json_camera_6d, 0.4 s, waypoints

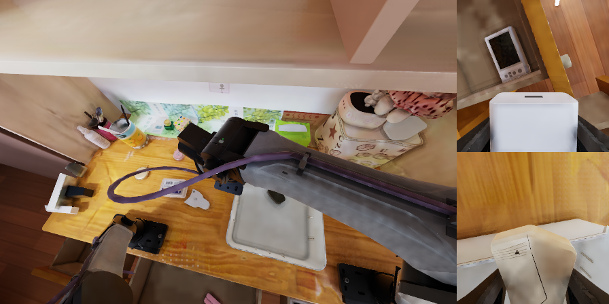R 18 67 442, 10 25 96, 27 -94 21, 43. L 133 474 348, 41 49 77, -50 83 -26, 55. Camera 744, -9 -48 -87
{"right": {"position": [0.018, 0.067, 0.442], "rotation": [-0.958, -0.241, 0.157, 0.271, -0.939, 0.213], "gripper": 0.043}, "left": {"position": [0.133, 0.474, 0.348], "rotation": [0.763, 0.276, -0.585, -0.497, 0.829, -0.257], "gripper": 0.055}}

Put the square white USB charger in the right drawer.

{"right": {"position": [-0.060, 0.086, 0.519], "rotation": [-0.983, -0.186, 0.010, 0.170, -0.877, 0.450], "gripper": 0.000}, "left": {"position": [0.263, 0.461, 0.300], "rotation": [0.746, -0.107, -0.657, -0.239, 0.878, -0.414], "gripper": 0.014}}
